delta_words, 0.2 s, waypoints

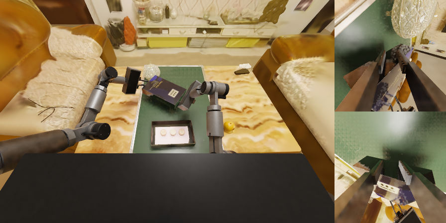R 104 599 472, -17 86 48, -51 34 -79, 32. L -147 595 621, 57 62 54, 34 -77 53, 23. Base. Camera 696, 1 84 53, 100 -1 0

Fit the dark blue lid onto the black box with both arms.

R tipaway 0 open 1 L tipnear 1 tipright 1 close 1 B498500500
